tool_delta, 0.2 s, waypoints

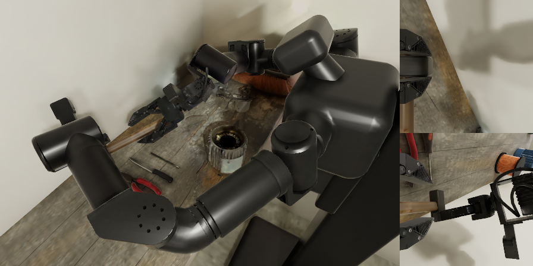R -208 593 570, -84 46 -28, -50 -45 74, 59. L -347 653 579, -16 75 65, 88 -20 44, 36. Camera 816, -1 72 69, 100 1 0

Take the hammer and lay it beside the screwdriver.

R500500500500500500501 L516471502503507505464
